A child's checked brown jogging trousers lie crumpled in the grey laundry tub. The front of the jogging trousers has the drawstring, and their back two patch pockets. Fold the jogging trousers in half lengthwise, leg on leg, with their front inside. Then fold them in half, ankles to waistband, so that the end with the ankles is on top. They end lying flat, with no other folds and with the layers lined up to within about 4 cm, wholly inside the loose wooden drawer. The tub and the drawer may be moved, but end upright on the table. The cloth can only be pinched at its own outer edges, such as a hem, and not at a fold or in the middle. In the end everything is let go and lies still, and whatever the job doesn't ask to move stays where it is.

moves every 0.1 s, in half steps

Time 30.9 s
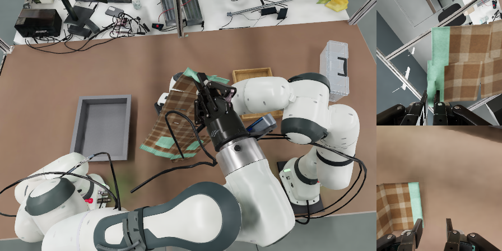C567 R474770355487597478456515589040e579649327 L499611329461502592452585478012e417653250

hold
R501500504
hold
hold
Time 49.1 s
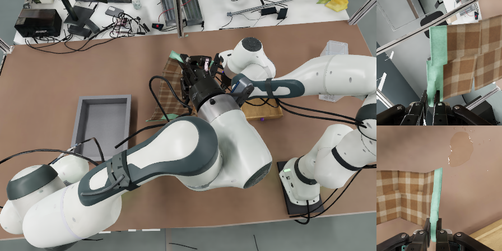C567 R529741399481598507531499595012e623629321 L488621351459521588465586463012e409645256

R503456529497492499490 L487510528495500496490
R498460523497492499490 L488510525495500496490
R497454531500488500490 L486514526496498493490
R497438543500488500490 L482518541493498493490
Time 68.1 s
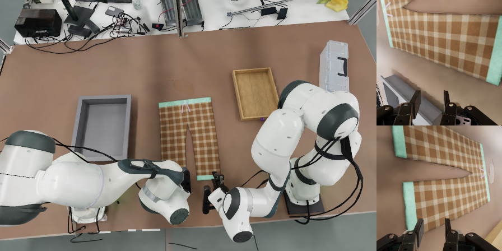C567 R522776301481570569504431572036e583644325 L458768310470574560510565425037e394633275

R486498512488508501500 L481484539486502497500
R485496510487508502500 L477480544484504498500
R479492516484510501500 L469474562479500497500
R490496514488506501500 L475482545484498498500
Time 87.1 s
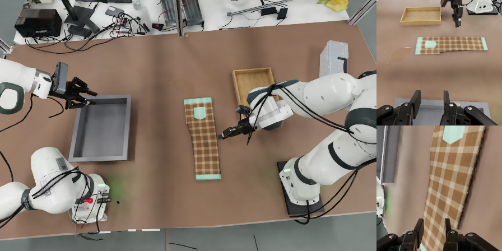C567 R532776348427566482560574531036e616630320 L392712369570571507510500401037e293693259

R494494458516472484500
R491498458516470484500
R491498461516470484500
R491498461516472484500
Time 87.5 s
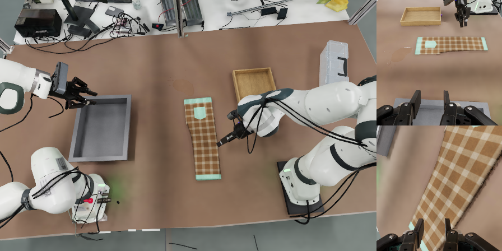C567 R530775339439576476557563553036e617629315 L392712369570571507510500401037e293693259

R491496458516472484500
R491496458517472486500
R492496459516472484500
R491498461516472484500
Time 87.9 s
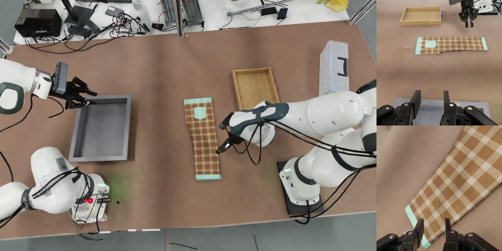C567 R529775330453584474549549572036e618629311 L392712369570571507510500401037e293693259

R491496461516472484500
R491496461519472485500
R493496461519472485500
R491496461519472485500
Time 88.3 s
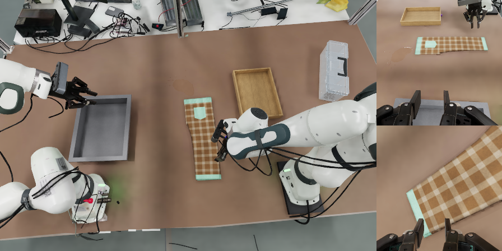C567 R527774321468592477535534587036e619629308 L392712369570571507510500401037e293693259

R492496462516472484500
R490496463517472486500
R489496462517472486500
R489496462519472485500
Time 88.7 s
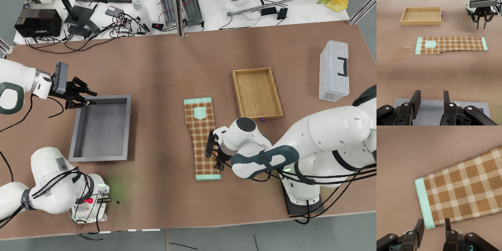C567 R526773313482597484517520597036e618629306 L392712369570571507510500401037e293693259

R489496462518472483500
R491498479511486491500
R492498484507488493500
R494500480510482493500
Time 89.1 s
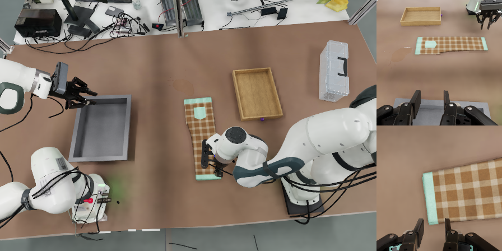C567 R525773308491599490504510599036e617629305 L392712369570571507510500401037e293693259

R490498471511482491500
R492498484507492496500
R494500494505494497500
R494500492507490496500
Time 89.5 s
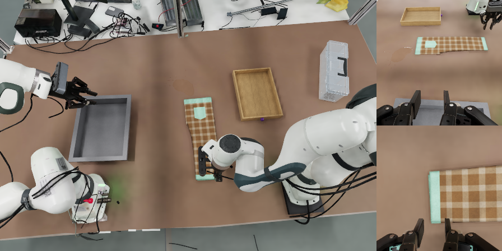C567 R524773304496600495496505600036e615629306 L392712369570571507510500401037e293693259

R493498483506490494500
R493496486507490496500
R494498487507490496500
R493500486507492496500
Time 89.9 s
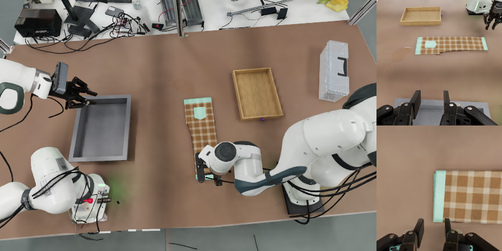C567 R523772301500600499488501599036e614630306 L392712369570571507510500401037e293693259

R493500493
R494500499
hold
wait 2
R494530499500504500500
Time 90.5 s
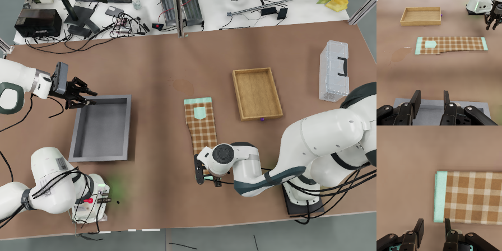C567 R523773301501600500488500599036e611630308 L392712369570571507510500401037e293693259

R492560498498508501500
R487576499498510501500
R491542504499506503500
R492526503503504501500
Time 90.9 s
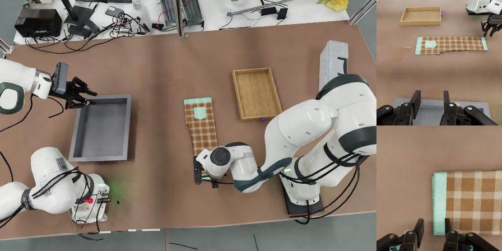C567 R522784301500600499493501600036e600634316 L392712369570571507510500401037e293693259

R494526499503506501500
R496540498
R492528503
R497516502
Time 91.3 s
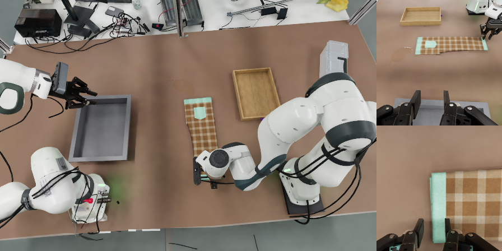C567 R521790301501600500495500600036e595637320 L392712369570571507510500401037e293693259

R496514498
R498520497
R496514501
R497510502
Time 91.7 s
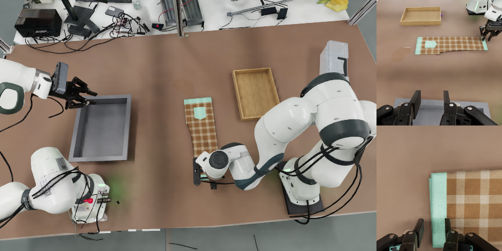C567 R521793301501600500495500600036e592638321 L392712369570571507510500401037e293693259

R497510499
R499516498
R497516499
R497510499
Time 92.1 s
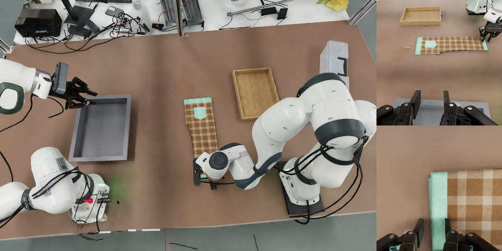C567 R521796301501600500495500600036e590639321 L392712369570571507510500401037e293693259

R497504499500502500464
R497500499500502500464
R498500501500500500467
R500500500500500500477
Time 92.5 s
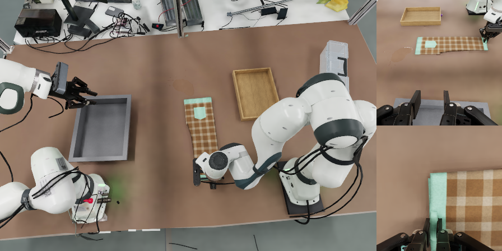C567 R521796301500600500496500600013e590639322 L392712369570571507510500401037e293693259

R500500500500500500487
R500500500500500500488
R500500500500500500488
R500500500500500500488
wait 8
R498464523
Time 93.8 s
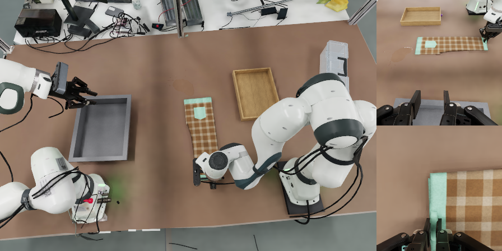C567 R521795301500600500496500600012e592639321 L392712369570571507510500401037e293693259

R498426544
R503402558
R509410549
R505418544
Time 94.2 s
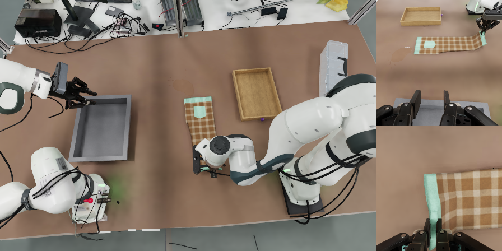C567 R520777312500600500496500600012e607632314 L392712369570571507510500401037e293693259

R503416551
R502450528
R503488505
R503512498
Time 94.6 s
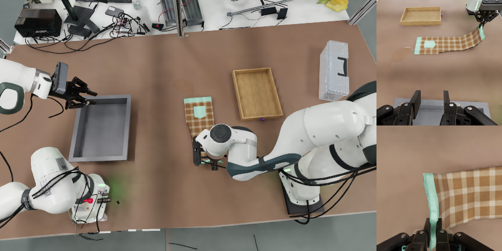C567 R520768317500600499496501600012e614629308 L392712369570571507510500401037e293693259

R499504503
R501498504
hold
hold
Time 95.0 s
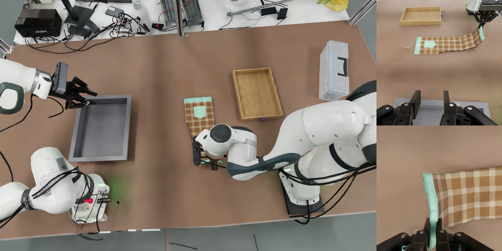C567 R520768317500600500496501600012e614630308 L392712369570571507510500401037e293693259

hold
hold
R498462530
R498424559
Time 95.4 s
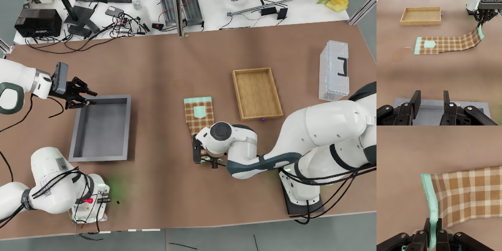C567 R520764321500600501496499600012e616629307 L392712369570571507510500401037e293693259

R497400574
R500408565
R497416564
R498412569
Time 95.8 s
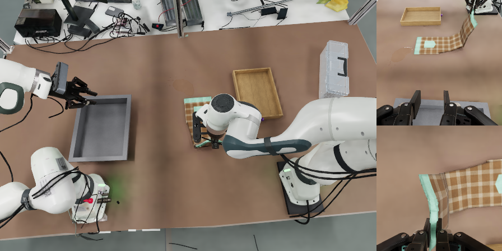C567 R520744337500600501496499600012e624628302 L392712369570571507510500401037e293693259

R497410564
R498410566
R498410566
R500408565
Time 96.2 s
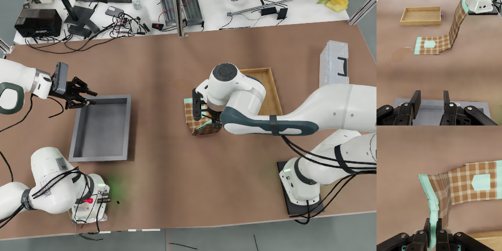C567 R519724351500600500496500600012e626628303 L392712369570571507510500401037e293693259

R502406561497500499490
R504406560
R505404559499502498490
R506406556499504498490
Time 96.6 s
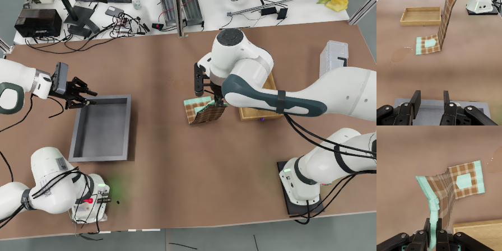C567 R521704364500600500499500600012e625628306 L392712369570571507510500401037e293693259

R507402553499504498490
R508400552497504499490
R510400551
R512400550500502500490
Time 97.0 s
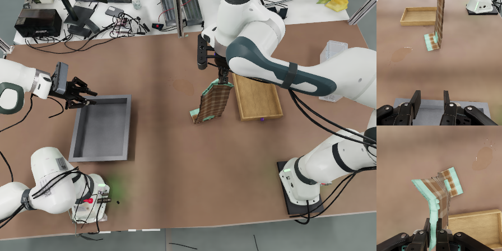C567 R523683375500600500502500600012e622628311 L392712369570571507510500401037e293693259

R514400551500504500490
R516402549499504498490
R532406548497504499490
R544410548497504499490
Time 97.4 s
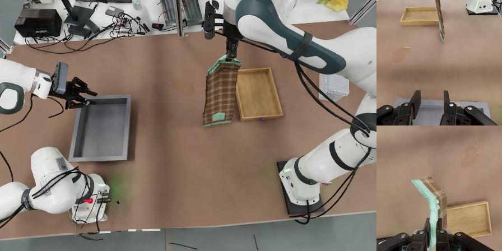C567 R529662385500600500506500600012e618629317 L392712369570571507510500401037e293693259

R555434533500506500490
R553456522499508498490
R553472518499506498490
R536478514
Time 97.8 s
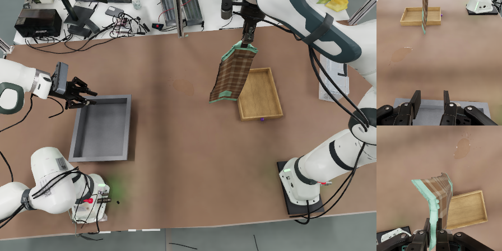C567 R541653390501600500512500599012e620629318 L392712369570571507510500401037e293693259

R542486508499504503490
R553494503498508501490
R571492506498508501490
R545494503
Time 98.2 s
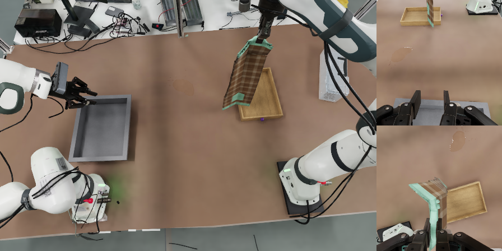C567 R553650392501600499517500599012e624628314 L392712369570571507510500401037e293693259

R540502502501504502490
R553506503500506500490
R573502505499506503490
R547500502499504503490
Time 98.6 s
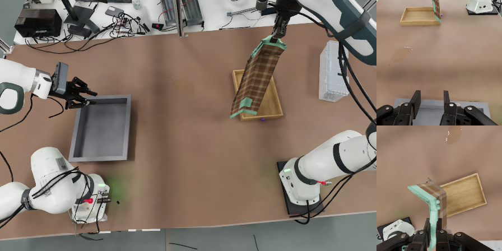C567 R565650392500600500522500598012e630628309 L392712369570571507510500401037e293693259

R543504503498504501490
R553504503500506500490
R573502505500508500490
R548500500
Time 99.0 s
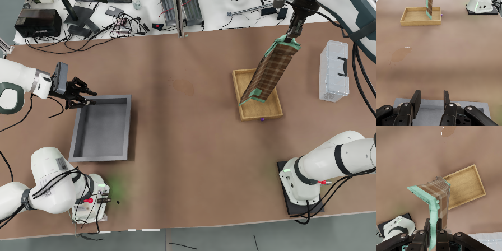C567 R577650392500600499527500596012e634628304 L392712369570571507510500401037e293693259

R543504503
R550504507
R551500505
R539500498
